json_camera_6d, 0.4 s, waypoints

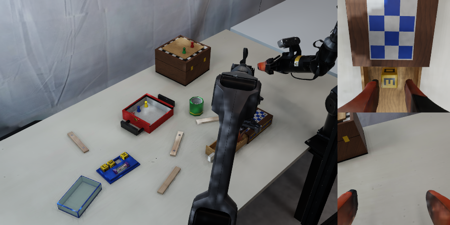R 361 -173 1425, -56 -9 83, 82 -19 54, 71. L 206 70 1233, 0 79 62, 72 43 -55, 26. Camera 870, 0 -78 -63
{"right": {"position": [0.361, -0.173, 1.425], "rotation": [-0.107, -0.979, -0.175, 0.823, -0.186, 0.537], "gripper": 0.071}, "left": {"position": [0.206, 0.070, 1.233], "rotation": [0.695, -0.446, 0.564, 0.719, 0.427, -0.548], "gripper": 0.026}}

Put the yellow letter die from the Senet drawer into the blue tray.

{"right": {"position": [0.361, -0.173, 1.425], "rotation": [-0.113, -0.978, -0.174, 0.817, -0.191, 0.543], "gripper": 0.071}, "left": {"position": [0.205, 0.078, 1.240], "rotation": [0.708, -0.439, 0.553, 0.706, 0.440, -0.555], "gripper": 0.027}}
